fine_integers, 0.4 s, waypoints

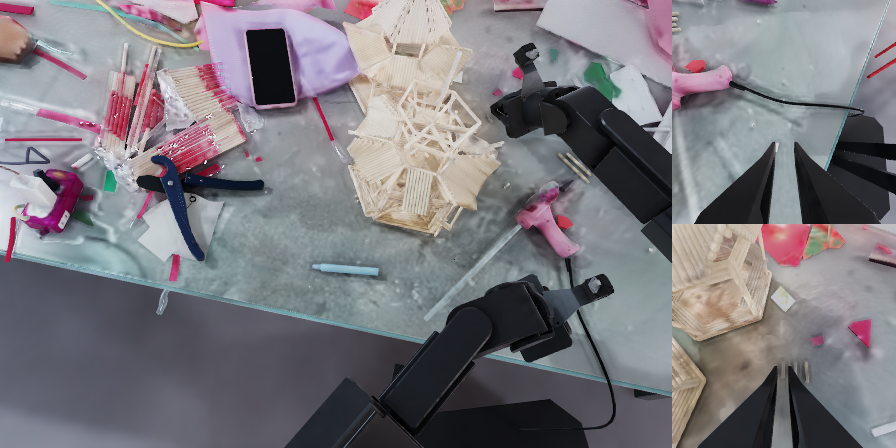R 671 -20 41, 64 26 -72, 38 -92 1, 12. L 284 5 35, 11 -65 -75, -98 -22 4, 21. Camera 152 368 699, 42 -9 -90, -10 -99 5
67095,-1961,4108,-27372,-5506,-11087,1182,28398,540,3464,20168,-15954,7164,2133

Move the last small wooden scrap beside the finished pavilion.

59479,-4199,9582,-25747,-8525,-10541,3524,30324,7791,9471,20378,-15903,7662,2220
